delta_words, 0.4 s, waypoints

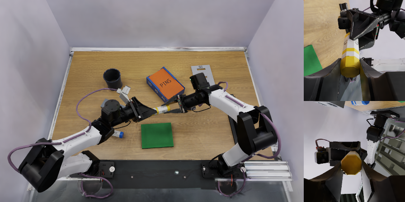R 55 807 410, -86 51 -9, 28 30 -91, 30. L -7 794 390, 84 18 51, 31 -93 -19, 30. Camera 979, -1 87 49, 100 1 0

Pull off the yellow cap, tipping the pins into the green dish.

R down 1 away 1 tipaway 0 close 30 L up 2 away 1 tipaway 0 open 15
